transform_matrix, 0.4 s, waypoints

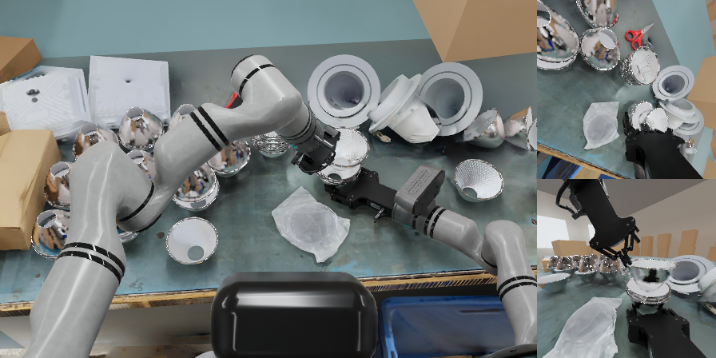R 475 -139 16, 63 71 -31, 75 -67 -1, 52. L 451 -100 124, 30 -35 -89, 66 -59 46, 3. Camera -82 12 879, 55 -1 -84, -2 -100 0
right matrix: 0.209 0.745 0.633 0.475 0.226 -0.667 0.710 -0.139 0.951 -0.006 -0.308 0.016; gripper: 0.052
left matrix: 0.689 0.662 0.296 0.451 0.723 -0.594 -0.353 -0.100 -0.058 0.457 -0.888 0.124; gripper: 0.003

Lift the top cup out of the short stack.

right gripper: 0.049
left matrix: 0.685 0.663 0.302 0.453 0.727 -0.591 -0.350 -0.098 -0.054 0.459 -0.887 0.142; gripper: 0.000
